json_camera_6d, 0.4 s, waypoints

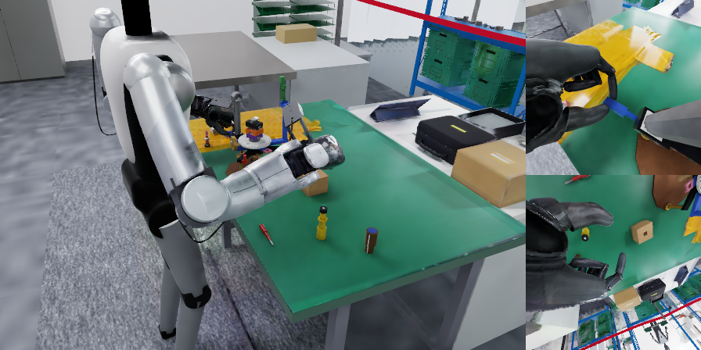R 129 -64 1140, -20 25 95, 89 -36 28, 50, tips 80 126 74, 41 142 147, 26 99 68, 2 107 72, -20 113 68. L -126 -162 1628, 40 92 1, -84 37 -40, 11, tips 45 -127 77, 7 -122 142, -8 -97 68, -29 -99 69, -49 -97 67. Camera 768, 0 -86 -51
{"right": {"position": [0.129, -0.064, 1.140], "rotation": [-0.413, -0.898, 0.149, 0.889, -0.363, 0.278], "gripper": 0.050, "thumb": [0.080, 0.126, 0.074], "index": [0.041, 0.142, 0.147], "middle": [0.026, 0.099, 0.068], "ring": [0.002, 0.107, 0.072], "little": [-0.020, 0.113, 0.068]}, "left": {"position": [-0.126, -0.162, 1.628], "rotation": [0.373, -0.150, -0.915, -0.837, 0.372, -0.402], "gripper": 0.011, "thumb": [0.045, -0.127, 0.077], "index": [0.007, -0.122, 0.142], "middle": [-0.008, -0.097, 0.068], "ring": [-0.029, -0.099, 0.069], "little": [-0.049, -0.097, 0.067]}}

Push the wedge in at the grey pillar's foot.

{"right": {"position": [0.129, -0.064, 1.140], "rotation": [-0.413, -0.898, 0.148, 0.889, -0.363, 0.279], "gripper": 0.053, "thumb": [0.079, 0.127, 0.073], "index": [0.041, 0.142, 0.147], "middle": [0.026, 0.099, 0.068], "ring": [0.002, 0.107, 0.071], "little": [-0.020, 0.113, 0.068]}, "left": {"position": [-0.125, -0.161, 1.626], "rotation": [0.372, -0.152, -0.916, -0.836, 0.373, -0.402], "gripper": 0.000, "thumb": [0.045, -0.127, 0.078], "index": [0.007, -0.122, 0.142], "middle": [-0.008, -0.097, 0.068], "ring": [-0.029, -0.099, 0.069], "little": [-0.049, -0.097, 0.067]}}
